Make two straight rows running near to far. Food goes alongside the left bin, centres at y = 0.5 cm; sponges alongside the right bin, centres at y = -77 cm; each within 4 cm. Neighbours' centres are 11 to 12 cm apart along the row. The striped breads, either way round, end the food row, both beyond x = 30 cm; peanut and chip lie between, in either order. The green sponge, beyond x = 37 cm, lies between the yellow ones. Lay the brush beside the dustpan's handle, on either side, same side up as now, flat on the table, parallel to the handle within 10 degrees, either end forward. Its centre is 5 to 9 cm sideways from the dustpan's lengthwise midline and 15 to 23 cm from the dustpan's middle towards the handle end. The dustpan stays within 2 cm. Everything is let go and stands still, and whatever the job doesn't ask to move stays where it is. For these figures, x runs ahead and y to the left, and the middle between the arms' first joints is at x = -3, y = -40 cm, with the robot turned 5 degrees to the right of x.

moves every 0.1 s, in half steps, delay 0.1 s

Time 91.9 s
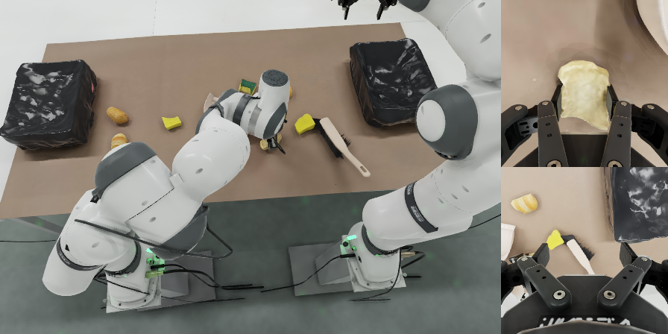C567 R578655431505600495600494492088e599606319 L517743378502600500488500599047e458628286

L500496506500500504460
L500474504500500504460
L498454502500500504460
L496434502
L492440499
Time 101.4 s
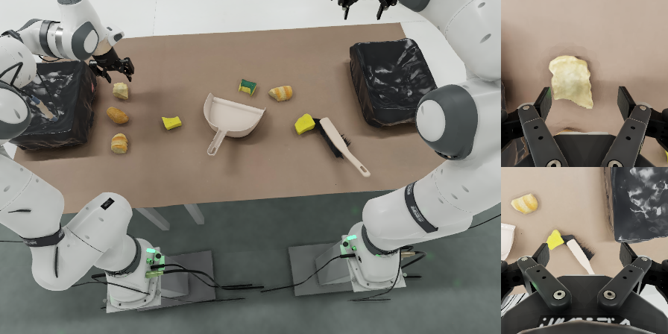C567 R578655431505600495600494492088e599606319 L377728439500600502600500506074e367625324

L675458498504556498500
L679474496502558498500
L677482498502558498505
L674486502504558498505
L672492508506560496507
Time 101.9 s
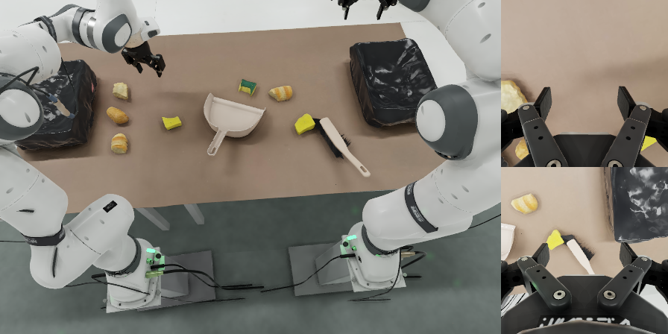C567 R578655431505600495600494492088e599606319 L409722440501600505596500472076e376622326

L673494514506560496500
L673498522506560494500
L676504528507560492500
L680510532505560490500
L680514532503560490500
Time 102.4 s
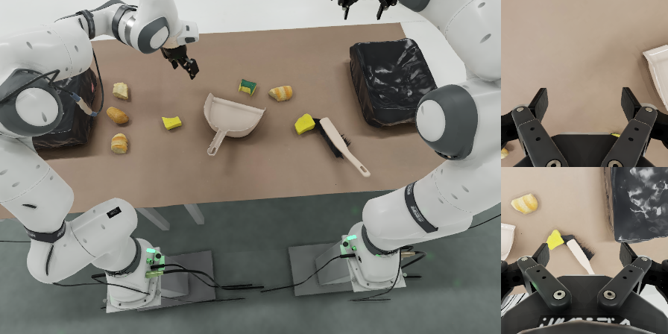C567 R578655431505600495600494492088e599606319 L441721440503600508579502439081e384625333

L678518532503560490500
L676520532501560492500
L676522532501560492505
L678520532501560492505
L668520533501556492506
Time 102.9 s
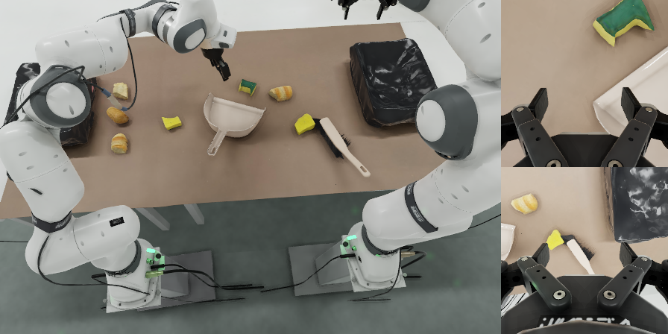C567 R578655431505600495600494492088e599606319 L474723443511599508551501414083e394635344

L656520532501552492500
L622516530500542494500
L592512527498532494500
L552504522498520496500
L526498520500512498500
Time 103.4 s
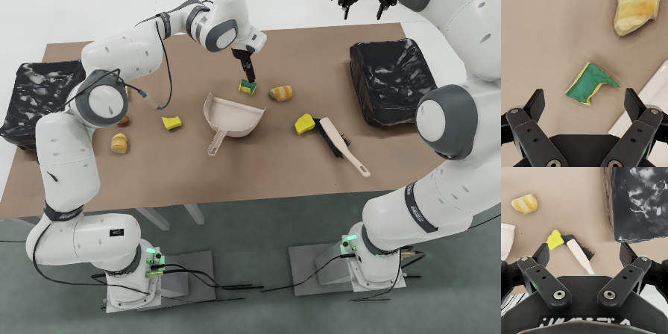C567 R578655431505600495600494492088e599606319 L499727445516599504527500404087e409648353

L511494515500506498500
L505492510
L506492506
L508492505
L510494503
